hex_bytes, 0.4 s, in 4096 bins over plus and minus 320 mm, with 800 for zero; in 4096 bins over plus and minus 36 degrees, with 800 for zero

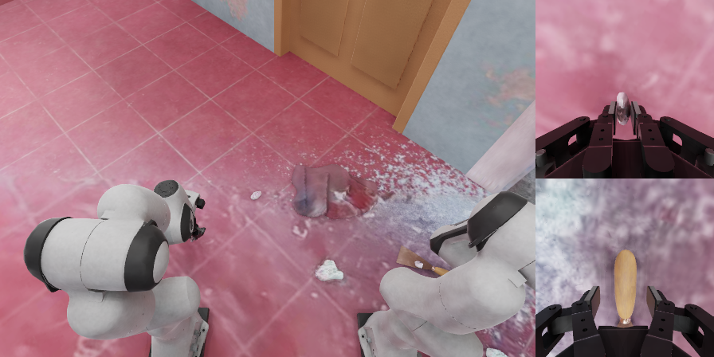R 633 1136 328, 2 100 1, -47 2 -88, 52. L -293 1108 456, 2 100 -2, 95 -2 -31, 16. Camera 1191, -1 85 53, 100 1 0

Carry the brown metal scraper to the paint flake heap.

8018017FF7FE7E57FF63D8007FC8027EA81180DFEF
